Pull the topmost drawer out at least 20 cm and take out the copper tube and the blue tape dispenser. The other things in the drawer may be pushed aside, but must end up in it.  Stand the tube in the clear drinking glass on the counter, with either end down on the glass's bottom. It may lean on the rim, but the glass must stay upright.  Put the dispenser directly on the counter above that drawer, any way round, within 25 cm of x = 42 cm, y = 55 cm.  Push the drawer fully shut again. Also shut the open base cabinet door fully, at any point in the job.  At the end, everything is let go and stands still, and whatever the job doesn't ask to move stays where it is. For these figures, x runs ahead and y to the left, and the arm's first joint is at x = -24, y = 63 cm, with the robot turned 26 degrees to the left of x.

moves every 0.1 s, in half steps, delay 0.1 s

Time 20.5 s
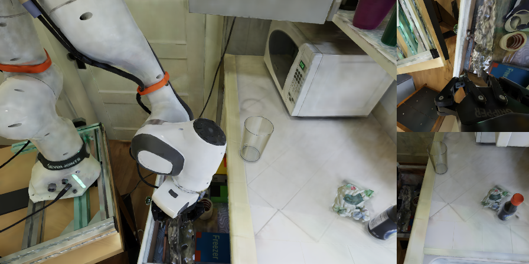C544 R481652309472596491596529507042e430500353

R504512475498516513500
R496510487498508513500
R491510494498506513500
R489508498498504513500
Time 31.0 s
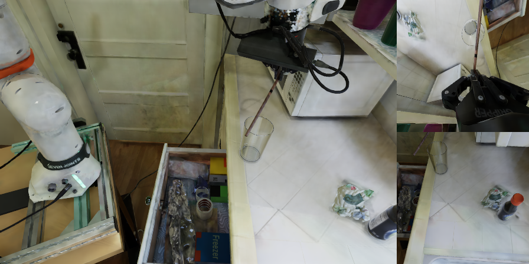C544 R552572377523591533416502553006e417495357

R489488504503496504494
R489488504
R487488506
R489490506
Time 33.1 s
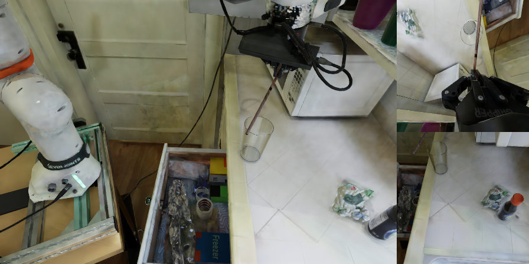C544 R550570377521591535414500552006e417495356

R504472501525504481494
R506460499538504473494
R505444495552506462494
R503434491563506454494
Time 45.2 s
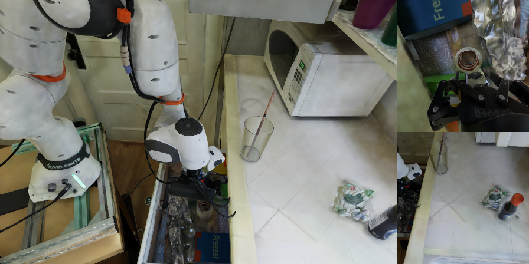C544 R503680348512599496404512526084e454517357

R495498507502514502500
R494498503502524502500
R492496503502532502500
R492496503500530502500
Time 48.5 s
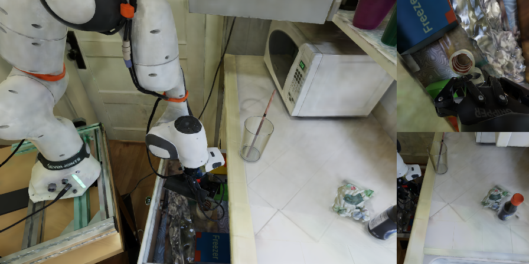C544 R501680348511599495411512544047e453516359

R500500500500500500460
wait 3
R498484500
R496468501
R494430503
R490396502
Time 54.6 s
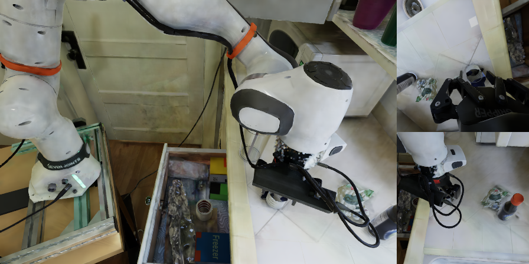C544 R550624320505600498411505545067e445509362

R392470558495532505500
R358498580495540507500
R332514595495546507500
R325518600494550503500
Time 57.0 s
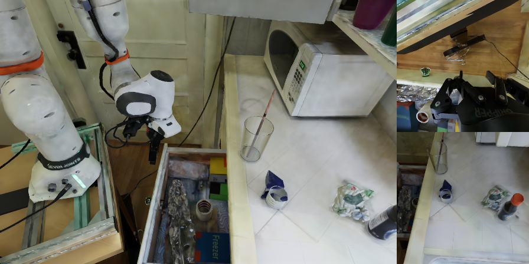C544 R454668383480597490498510599067e424499373

R514518498
R512510498
R508508499
R506506497
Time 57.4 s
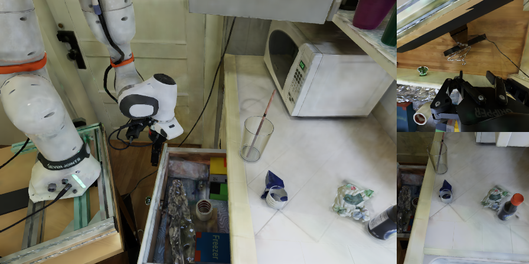C544 R456670384480597489498511599067e427501377

R504506497
R502504498
hold
hold
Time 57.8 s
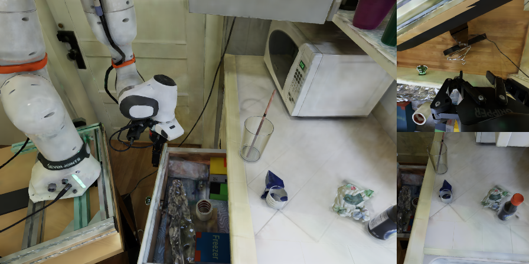C544 R456671383481598489497511599067e428502377

hold
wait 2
R516500499499500496500
R532502498501500492500
R566506496501500482500
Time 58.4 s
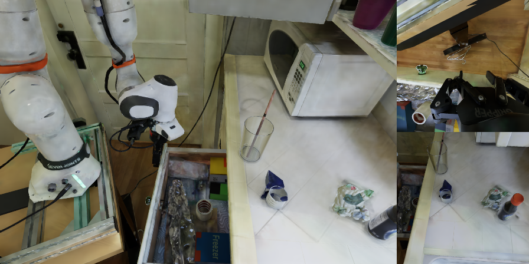C544 R457671383481598489497511599067e429502378

R605508494499500470500
R647512490499500460500
R675514490498502454500
R691516489497502450500
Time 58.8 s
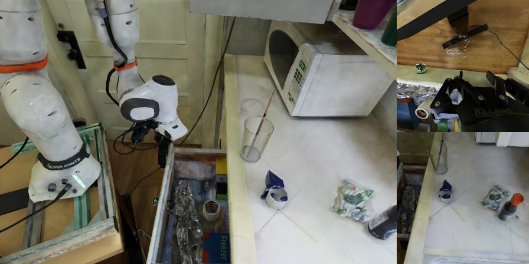C544 R469672383496599490499510600067e431505381

R699518487497502448500
R701522487495502448500
R701524487495502448500
R691522489496502452500
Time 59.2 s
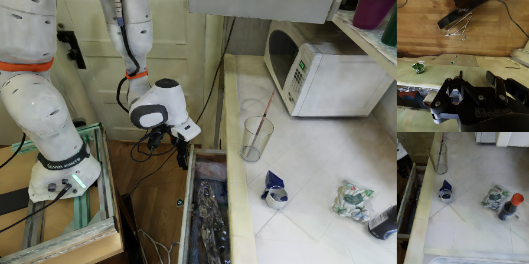C544 R492673381519598490503510599067e439512388

R683520492496500454500
R657518495497500462500
R637514494498500468500
R613510496500502476500
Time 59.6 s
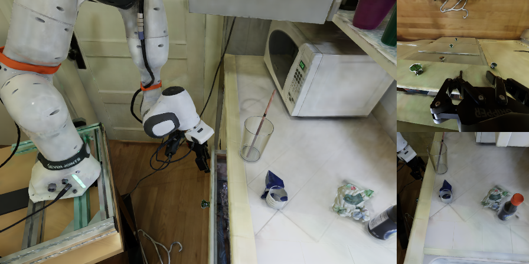C544 R512675380537592488504511599067e446522395

R597506495500502480500e530550521
R583502498501502484500
R575502497502502486500
R565500499502502489500
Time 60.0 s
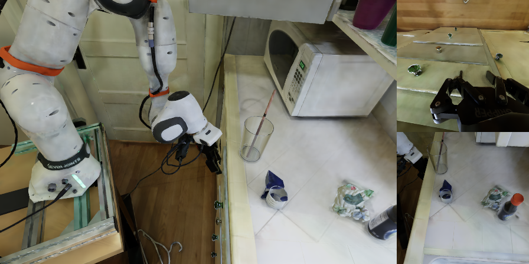C544 R522676379543589488504512599067e449527398

R557500498503502493500
R551500499
R551500499
R557498498503502495500
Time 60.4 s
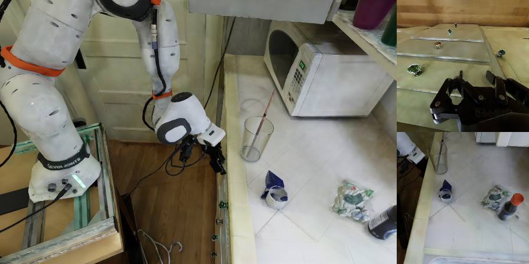C544 R524676379544589487504512599067e450529398

R562498497503504495500
R567498498503504495500
R573498497503504495500
R573496497503504493500
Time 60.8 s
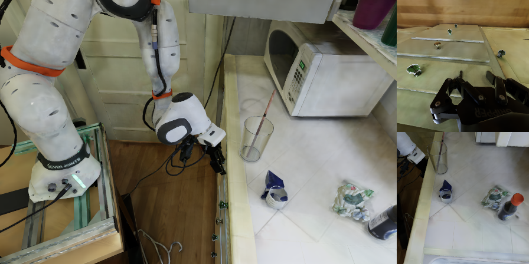C544 R524677379543589487504512599067e450529398

R573494497503502493500
R573494497503502493500
R573494497505502491500
R573492497505502491500
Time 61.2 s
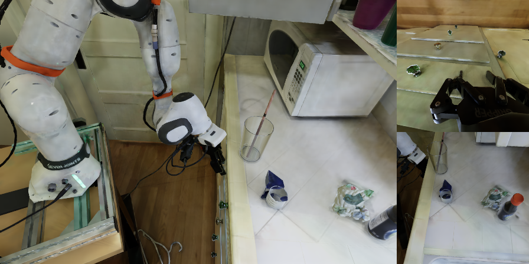C544 R524677379543589487504512599067e451529398

R573492497505502491500
R573492497505502491500
R573492497503502491500
R558488496503502493517
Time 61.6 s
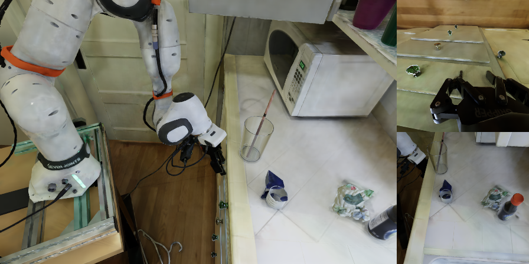C544 R524677379543590487504512599067e451529398

R542482495504502497517
R503472491503502504514
R464460494504500510505
R422448481503500518500
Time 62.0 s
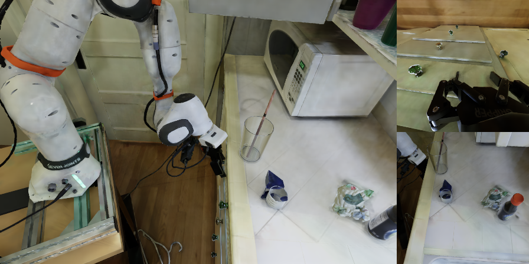C544 R524677377542590487505513599084e450527396

R382440466502498524500
R368438430503498528500
R369436403503496528500
R386436382505498526500
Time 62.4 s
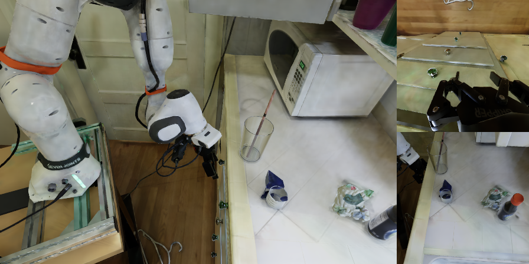C544 R512670368535592485504514599084e446518389

R401438373506498523500
R420444390508498521500
R431450411509496517500
R448460444508496513500
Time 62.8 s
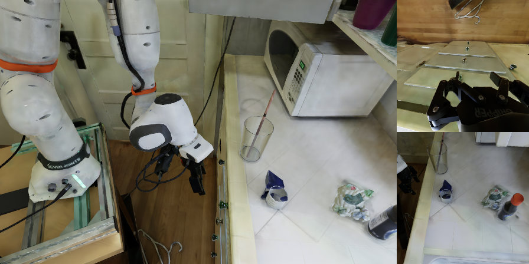C544 R502664348527595485504515599084e441509374

R456468467508496511500
R466478490506496509500
R474486505505496507500
R479490510505496505500
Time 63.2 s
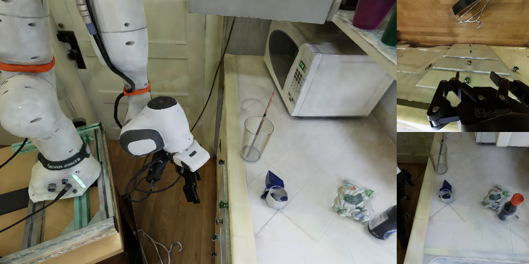C544 R499661342525596486504513599084e438505367

R481492509503496506500
R483492507503496506500
R483492507503496506500
R487492506
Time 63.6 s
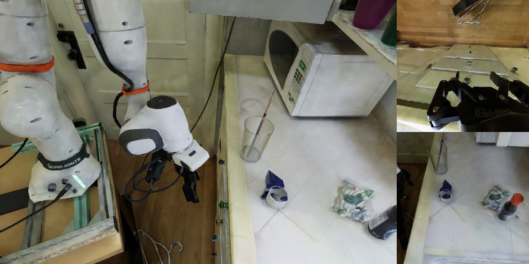C544 R498661343524596487502513599084e437504366

R490492504
R494494501
R498498498
hold
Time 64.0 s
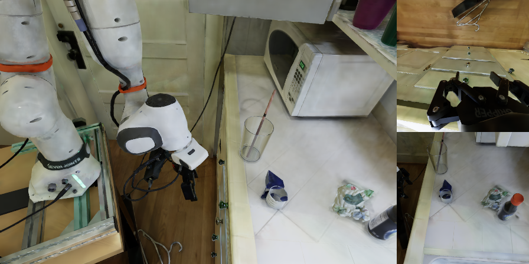C544 R496659344523597488501512599084e434503364

R502502498
R502504498
R502504500
R502504500
R502504500
R502504500
R502504500
R502504500
R502504500
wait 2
R504502499
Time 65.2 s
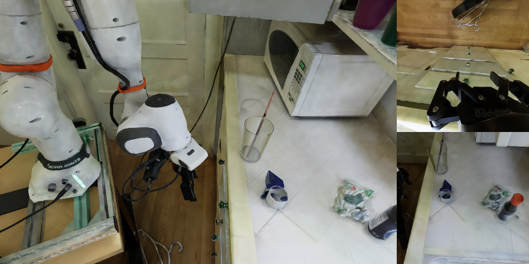C544 R496660343522597488501512599084e434503364

R504500501
R504500501
R504500501
hold
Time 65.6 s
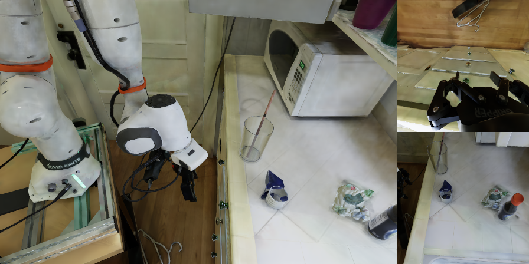C544 R496660343523597488501512599084e435503364

hold
hold
hold
hold
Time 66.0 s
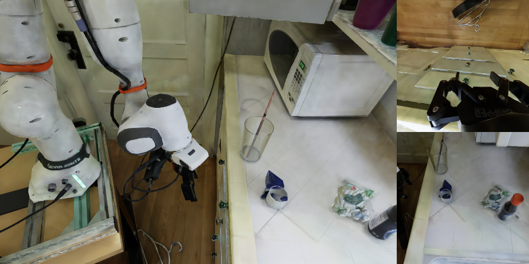C544 R496660343523597488501512599084e435503364

hold
hold
hold
hold
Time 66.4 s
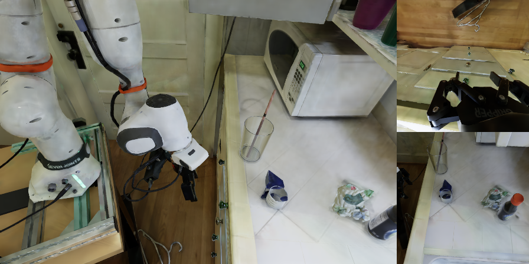C544 R496660343523597488501512599084e435503364

hold
hold
hold
hold
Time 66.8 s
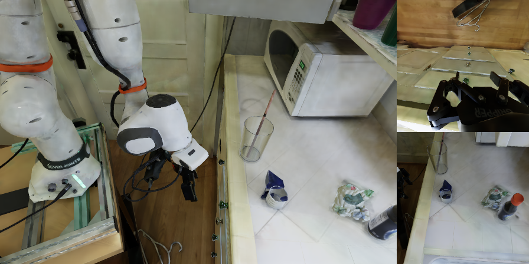C544 R496660343523597488501512599084e435503364

done
